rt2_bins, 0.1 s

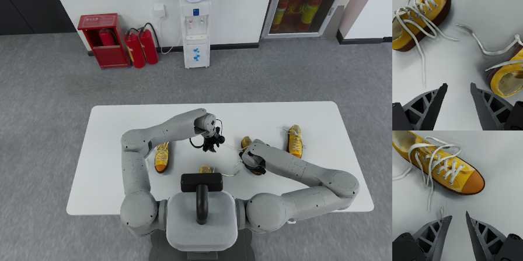R 285 -259 125, 12 -12 -99, -70 -72 0, 27. L 390 -87 134, -11 -28 -95, -85 52 -5, 39. Camera -129 1 1268, 49 2 -87, -1 -100 -2

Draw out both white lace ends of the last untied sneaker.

0 137 139 122 128 128 133 176 146 121 122 123 135 150 175
